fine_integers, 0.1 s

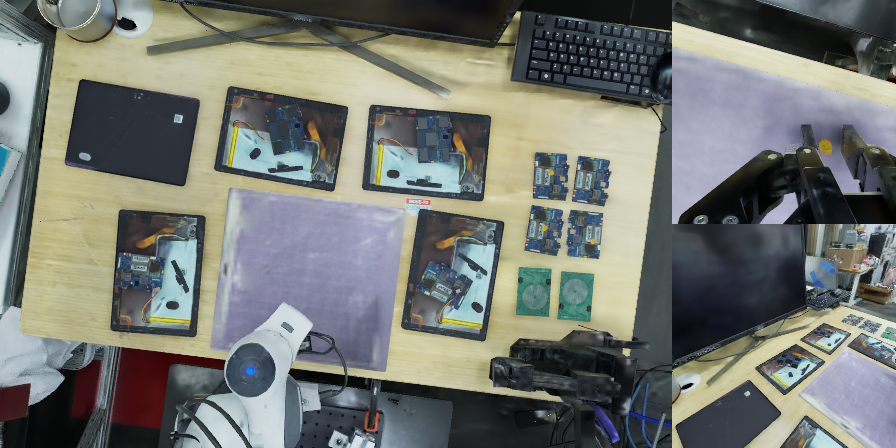R 268 74 19, -12 -3 -99, -26 97 0, 25. Camera 522 1 1103, -1 0 -100, 13 -99 0
26818,7372,1916,3961,-29931,228,2510

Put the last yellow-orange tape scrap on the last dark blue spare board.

27181,7544,454,3925,-29819,247,2495
